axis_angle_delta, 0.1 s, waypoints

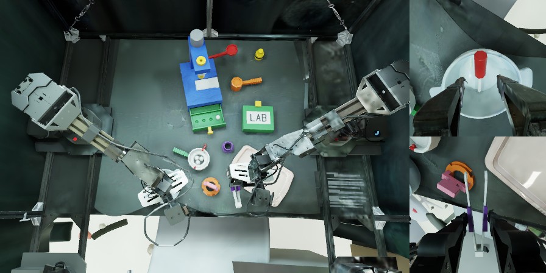R -214 -92 98, -33 37 -87, -3 -93 -38, 27. L -242 137 94, -12 -3 -99, -50 87 3, 34. Camera -300 20 983, 27 -1 -96, 1 -100 1

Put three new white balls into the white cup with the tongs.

right position: 2.2 -2.7 -2.1; rotation: -0.54 -0.64 0.54 11.2; gripper: 2.5
left position: 0.0 0.0 -0.1; rotation: 0.68 0.52 0.51 0.2; gripper: 3.3
